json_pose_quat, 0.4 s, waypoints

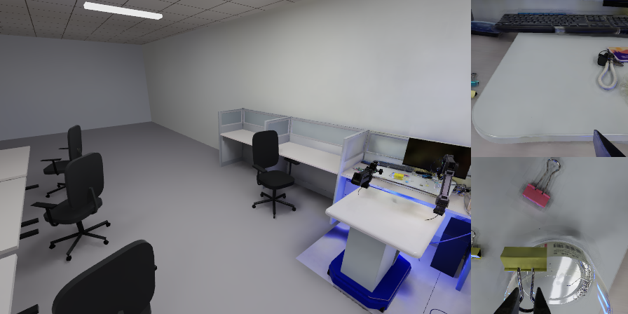R 449 -195 155, 11 4 -99, 23 -97 -1, 12. L 241 319 137, 97 8 -24, 11 -99 9, 88. Camera -2413 -492 1150, 59 73 -35, 78 -63 0
{"right": {"position": [0.449, -0.195, 0.155], "rotation": [0.013, -0.992, -0.115, -0.057], "gripper": 0.012}, "left": {"position": [0.241, 0.319, 0.137], "rotation": [0.003, 0.783, 0.070, 0.618], "gripper": 0.088}}

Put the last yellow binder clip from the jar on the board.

{"right": {"position": [0.477, -0.157, 0.125], "rotation": [0.018, -0.971, -0.235, -0.046], "gripper": 0.000}}
